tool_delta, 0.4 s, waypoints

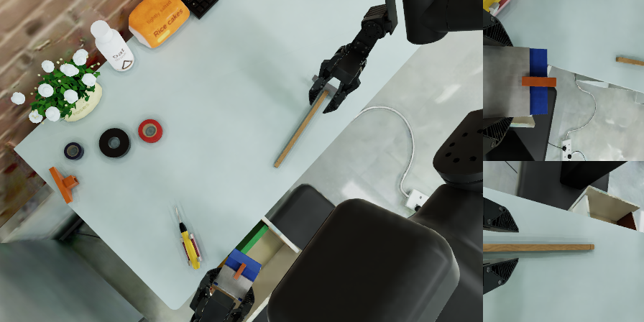R 196 922 305, -30 85 -43, -82 -1 57, 34. L -16 925 -130, 37 78 51, 85 -6 -52, 78. Camera 998, 0 99 17, 100 0 0

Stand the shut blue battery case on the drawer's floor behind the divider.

R500500500500500500499 L439558497518516464459
